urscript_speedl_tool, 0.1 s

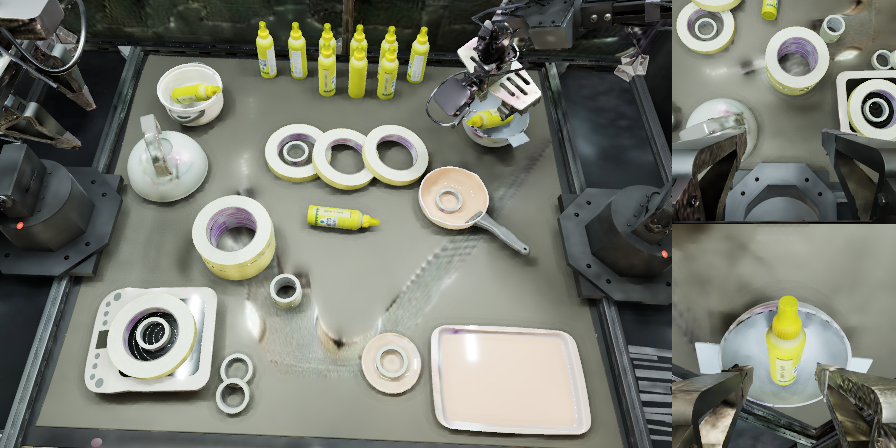R 294 654 594, 20 97 14, -57 0 83, 47. L -305 463 390, 52 85 -6, -2 -6 -100, 55. Camera 730, 1 88 48, 100 -2 0

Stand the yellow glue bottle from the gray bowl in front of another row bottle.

speedl(in_tool([-0.006, -0.008, 0.103, 0.03, -0.04, 0.00]), a=5) # right
rq_move(1) # right
speedl(in_tool([0.000, 0.000, 0.000, 0.00, 0.00, 0.00]), a=5) # left
rq_move(0) # left
